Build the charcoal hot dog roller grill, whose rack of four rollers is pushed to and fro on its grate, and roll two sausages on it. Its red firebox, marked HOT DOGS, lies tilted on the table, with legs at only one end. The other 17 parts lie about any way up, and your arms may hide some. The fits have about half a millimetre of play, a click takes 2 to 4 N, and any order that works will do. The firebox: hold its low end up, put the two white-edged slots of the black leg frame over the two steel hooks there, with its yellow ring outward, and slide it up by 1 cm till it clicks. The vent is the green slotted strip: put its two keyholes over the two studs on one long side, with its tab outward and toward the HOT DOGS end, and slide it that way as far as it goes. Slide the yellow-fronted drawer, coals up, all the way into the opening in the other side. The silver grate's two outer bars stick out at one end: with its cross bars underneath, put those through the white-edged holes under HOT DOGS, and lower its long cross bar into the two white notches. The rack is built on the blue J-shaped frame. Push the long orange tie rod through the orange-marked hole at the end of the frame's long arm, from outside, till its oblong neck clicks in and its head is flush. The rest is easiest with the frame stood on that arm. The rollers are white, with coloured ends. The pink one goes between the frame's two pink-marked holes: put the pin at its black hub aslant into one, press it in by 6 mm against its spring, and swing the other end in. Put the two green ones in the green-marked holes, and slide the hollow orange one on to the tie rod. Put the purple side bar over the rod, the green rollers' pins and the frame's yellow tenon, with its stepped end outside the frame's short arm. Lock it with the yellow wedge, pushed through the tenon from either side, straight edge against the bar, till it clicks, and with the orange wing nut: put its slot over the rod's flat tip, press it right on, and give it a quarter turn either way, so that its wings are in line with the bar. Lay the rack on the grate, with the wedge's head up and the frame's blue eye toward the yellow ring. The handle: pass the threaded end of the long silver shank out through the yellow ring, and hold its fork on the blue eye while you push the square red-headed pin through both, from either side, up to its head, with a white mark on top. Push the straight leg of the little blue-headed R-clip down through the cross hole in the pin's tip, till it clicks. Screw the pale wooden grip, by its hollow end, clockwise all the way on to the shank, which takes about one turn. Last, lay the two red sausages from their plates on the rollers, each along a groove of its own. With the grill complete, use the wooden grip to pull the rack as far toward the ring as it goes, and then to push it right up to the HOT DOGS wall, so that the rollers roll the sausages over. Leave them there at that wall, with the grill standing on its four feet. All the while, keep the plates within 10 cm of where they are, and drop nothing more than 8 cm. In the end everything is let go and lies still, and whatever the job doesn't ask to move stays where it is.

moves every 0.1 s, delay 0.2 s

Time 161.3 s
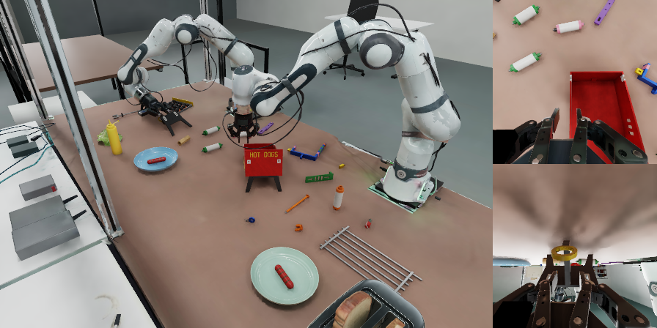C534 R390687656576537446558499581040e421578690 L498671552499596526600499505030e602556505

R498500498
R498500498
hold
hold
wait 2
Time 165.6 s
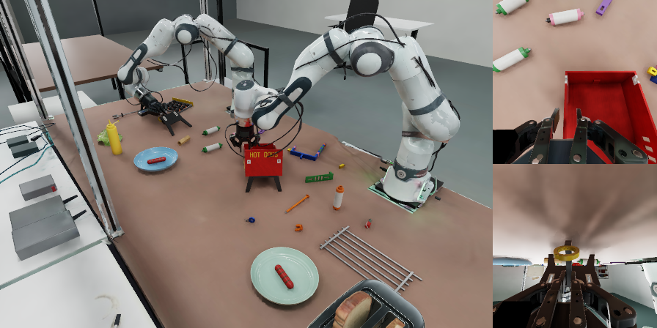C534 R389687656575536445559500580009e421578691 L500686556500596527600499505030e597562506

L494505503
L494505503
L494505503
L494504502
L494502501
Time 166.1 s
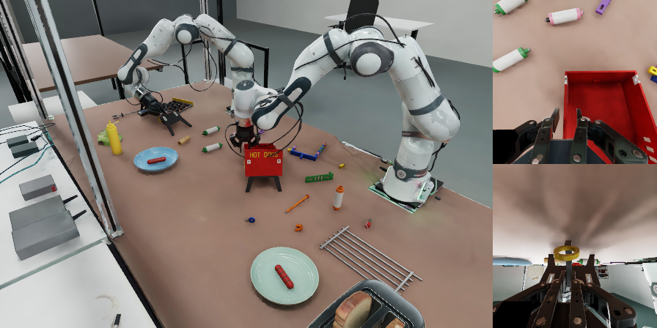C534 R389687656575536445559500580009e421578691 L500686557500596527600499504030e597562506

L496501499
L498499499
L500499498
L501498498
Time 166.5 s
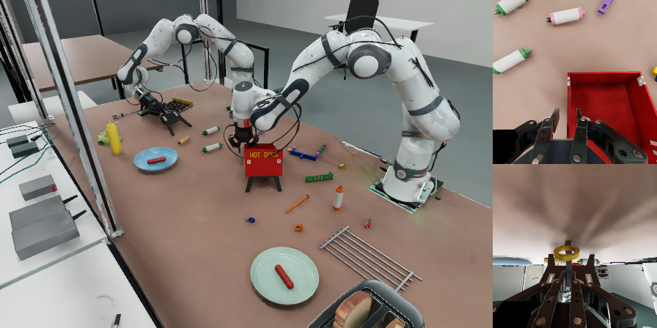C534 R389687656575536445559500580009e421578691 L498687558499596527600500503030e596564506

L501498498
L501498498
L502498498
L502499498
L502499498
L502499498
L502499498
L502499498
L502498498
L502498498
L502498499
L502498499
L502498499
L502498499
L502498499
L502498499
L502498499
L502497498
L503497498
L503497498
L503497499
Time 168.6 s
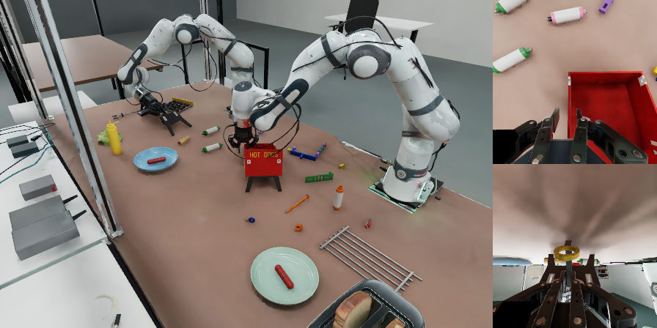C534 R389687656575536445559500580009e421578691 L498687557499596527600499504030e595564506

L503498499
L503499499
L503499499
L503499499
L503499499
L502499499
L502500499
L502500499
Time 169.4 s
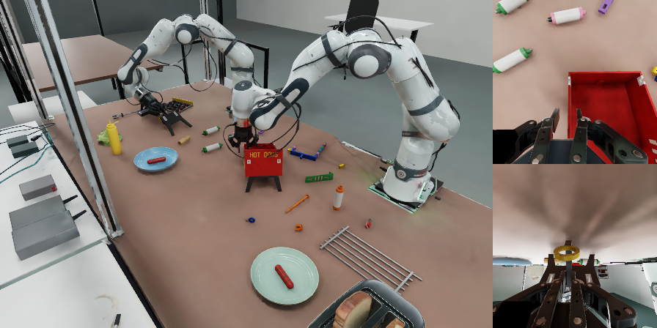C534 R389687656575536445559500580009e421578690 L498687557500596527600499504030e596563506

L503501499
L503501499
L502500499
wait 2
L501500499500500500470
L501501499500500500470
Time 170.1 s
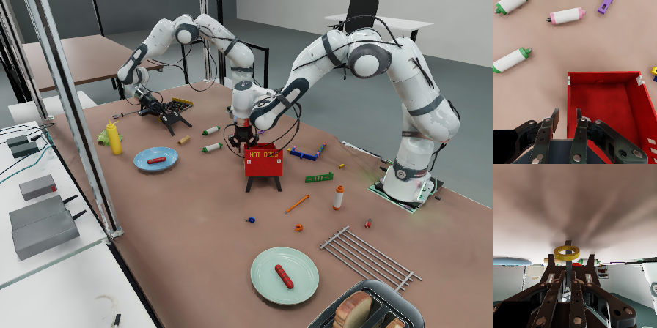C534 R389687656575536445559500581009e421578690 L498687557500596527600499504030e596563506

L501501499500500500473
L501501499500500500487
hold
hold
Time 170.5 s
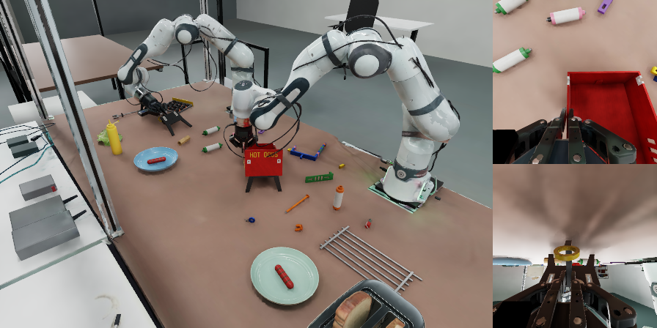C534 R389687656575536445559500581009e421578690 L498687557500596527600499504005e596563506

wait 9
L501495498503500500496
L500489497506500500496
L499484496509499500496
L498479496511498500496
L496475498512496501496
L495472502512495502496
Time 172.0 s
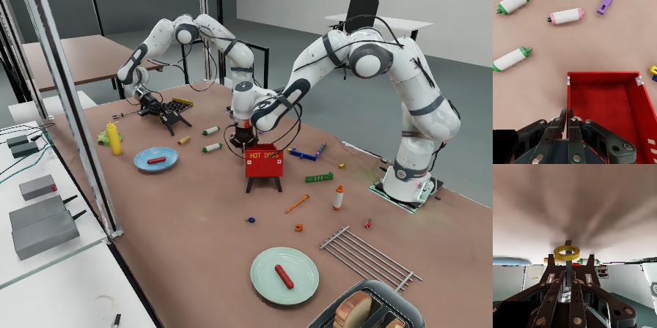C534 R389687656575536445559500581010e421578690 L499686556500596529600499504005e596563505

L494472505511493502496
L494472509511492502496
L493473511511491502496
L493472513511491502496
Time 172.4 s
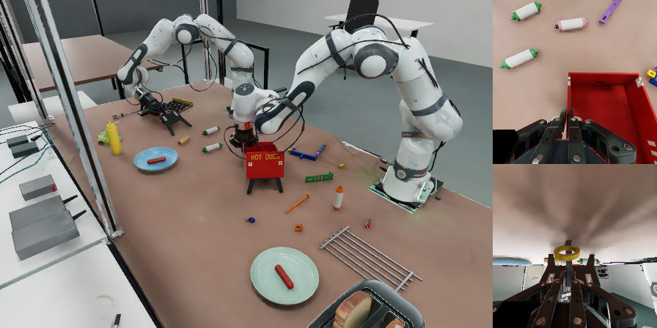C534 R389687656575536445559500581010e421578690 L498683553498593536600499510005e598561500

L492472514510490502496
L492472514510490503495
L491471514509489503495
L491471514509489503495
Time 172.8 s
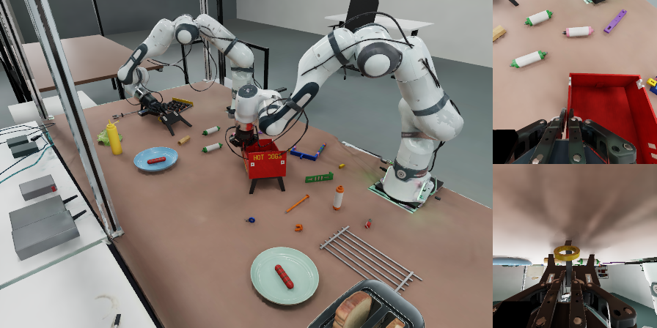C534 R389687656575536445559500581010e421578690 L497681552494591541598499517005e599559498

L492471514509489503495
L492472513509488502495
L492472513508487502495
L492473513508487502495
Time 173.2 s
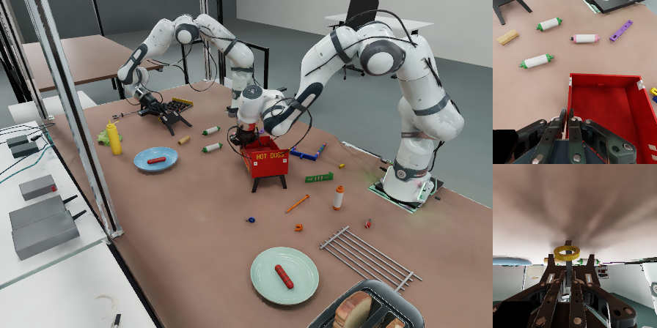C534 R389687656575536445559500581010e421578690 L497679553488589545597500526005e601558498

L492474513508486502495
L492474514507486502495
L493474513507486502495
L493475513507486502495
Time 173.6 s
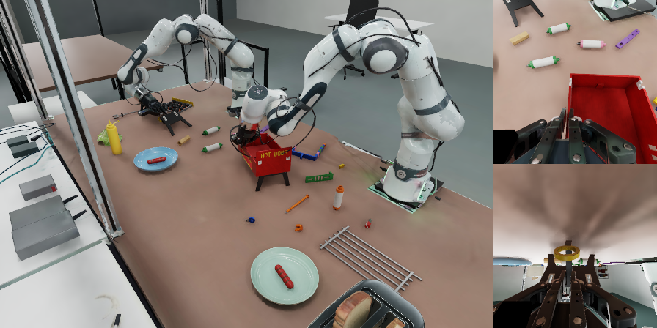C534 R389687656575536445559500581010e421578690 L496677553483587546594500535005e602556497

L493475513506486502495
L493476513506486502495
L493477513505486501495
L493477514505486501495
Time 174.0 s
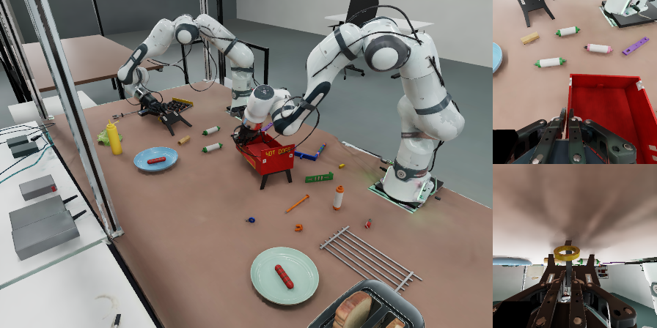C534 R389687656575536445559500581010e421578690 L496676553476586546589501545005e604554498

L493478514505488501495
L492477515505489501495
L492477514504491501495
L491477514504493501495
